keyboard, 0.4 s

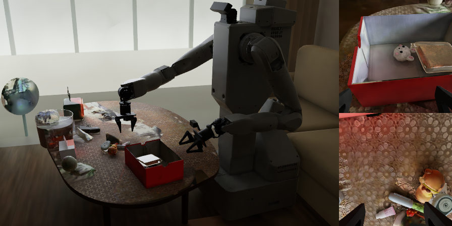R -235 749 1780, 2 99 -11, -94 -2 -34, 62. L 75 754 1580, -86 40 -32, -35 -1 94, 89. Camera 892, 0 34 94, 100 0 0

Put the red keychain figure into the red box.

R> a34 f2 w41 k1 e7 x5 L> x1
